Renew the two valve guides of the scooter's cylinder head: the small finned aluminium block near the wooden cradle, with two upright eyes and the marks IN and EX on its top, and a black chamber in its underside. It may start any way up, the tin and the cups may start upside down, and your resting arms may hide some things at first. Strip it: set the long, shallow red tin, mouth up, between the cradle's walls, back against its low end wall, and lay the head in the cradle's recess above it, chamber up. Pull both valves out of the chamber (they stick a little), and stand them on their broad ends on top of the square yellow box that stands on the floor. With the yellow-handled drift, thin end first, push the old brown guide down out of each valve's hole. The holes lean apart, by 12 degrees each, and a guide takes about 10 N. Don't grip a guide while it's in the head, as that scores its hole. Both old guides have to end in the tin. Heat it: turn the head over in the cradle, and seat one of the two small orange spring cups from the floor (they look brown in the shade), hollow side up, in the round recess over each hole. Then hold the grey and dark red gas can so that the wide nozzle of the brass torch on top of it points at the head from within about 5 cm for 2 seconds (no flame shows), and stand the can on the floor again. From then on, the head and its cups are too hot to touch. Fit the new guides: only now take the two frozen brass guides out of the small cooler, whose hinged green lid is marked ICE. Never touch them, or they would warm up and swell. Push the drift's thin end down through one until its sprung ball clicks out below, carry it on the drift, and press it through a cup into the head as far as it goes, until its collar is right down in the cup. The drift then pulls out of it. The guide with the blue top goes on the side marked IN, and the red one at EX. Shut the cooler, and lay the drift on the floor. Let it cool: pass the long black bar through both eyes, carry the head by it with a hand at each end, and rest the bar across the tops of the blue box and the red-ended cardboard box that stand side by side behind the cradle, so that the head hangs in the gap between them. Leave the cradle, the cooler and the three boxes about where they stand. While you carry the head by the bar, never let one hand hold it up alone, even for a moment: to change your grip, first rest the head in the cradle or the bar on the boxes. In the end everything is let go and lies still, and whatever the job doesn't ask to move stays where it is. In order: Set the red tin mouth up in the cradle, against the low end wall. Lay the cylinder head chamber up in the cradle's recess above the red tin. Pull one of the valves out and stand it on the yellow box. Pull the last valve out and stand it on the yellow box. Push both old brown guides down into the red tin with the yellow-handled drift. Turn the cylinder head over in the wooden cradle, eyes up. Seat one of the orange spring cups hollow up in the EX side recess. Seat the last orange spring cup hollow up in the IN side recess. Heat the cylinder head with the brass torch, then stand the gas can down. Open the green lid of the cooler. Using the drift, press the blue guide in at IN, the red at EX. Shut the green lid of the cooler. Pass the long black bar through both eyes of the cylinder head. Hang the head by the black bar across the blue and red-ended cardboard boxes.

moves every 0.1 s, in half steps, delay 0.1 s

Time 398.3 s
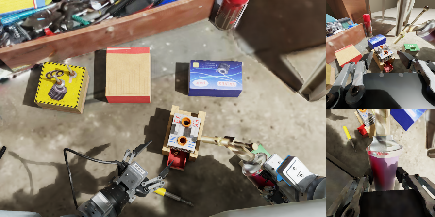C575 R563754273481596522568497573052e657642240 L501746289561542567574500433070e392650241

hold
hold
hold
hold
hold
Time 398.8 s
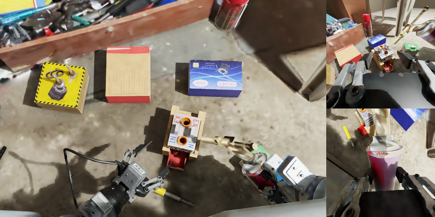C575 R563754273481596522568497573052e657642240 L501746289561542567574500433070e392650241

hold
hold
hold
R515478496
R531456492502502500490
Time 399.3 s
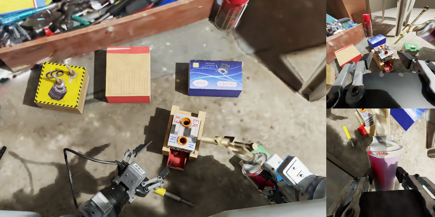C575 R563754273481596522568497573052e657641240 L501746289561542567574500433070e392650241

R525462526510508503490
R508480558515512508490
R505492567517514506490
R508498570518514504490
R502498573519514507490
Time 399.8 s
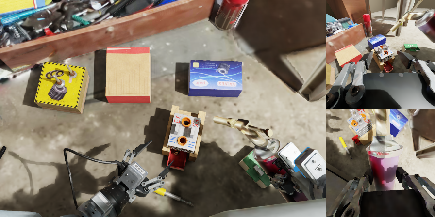C575 R567748283479592533574493566052e659632241 L501746289561542567574500433070e392650241

R501498581521516507490
R505498581521516507490
R503498581521516507490
R505500579521516507490
R501500579521514509490
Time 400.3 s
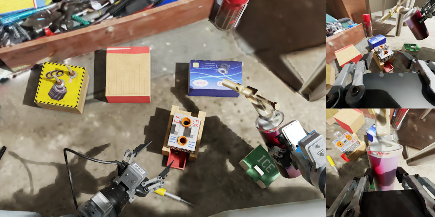C575 R568748301479583551583488554052e658638241 L501746289561542567574500433070e392650241

R505498581519514507490
R505498581519516507490
R502496583521516507490
R503496581521516507490
R504496583521516507490
